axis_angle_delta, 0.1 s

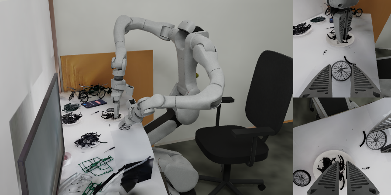R 437 -66 35, 8 -4 -100, 45 89 0, 21. L 421 65 19, 12 -76 -64, -99 -15 0, 60. Camera 884 1682 809, -33 -88 -34, -94 35 0

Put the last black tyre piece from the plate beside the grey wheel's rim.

right position: 0.0 0.1 -0.4; rotation: 0.23 -0.23 -0.95 0.2; gripper: 2.1
left position: 0.0 0.0 0.0; rotation: 0.66 0.58 0.48 0.1; gripper: 5.7
